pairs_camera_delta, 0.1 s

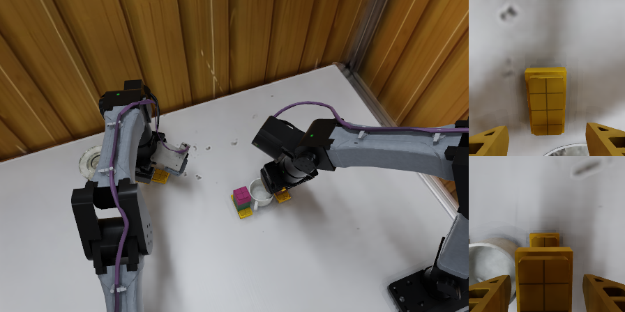R 112 50 832, -10 25 96, 91 -36 19, 49. L -203 28 871, 0 52 86, -25 83 -50, 50. Camera 803, 0 -52 -85

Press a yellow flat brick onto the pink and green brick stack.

R: position x=-2 y=-26 z=-38 rotation rx=+1.0 ry=-0.6 rz=+0.6 grip=+1 | L: position x=+0 y=+0 z=+0 rotation rx=-0.1 ry=+0.0 rz=+0.0 grip=-1
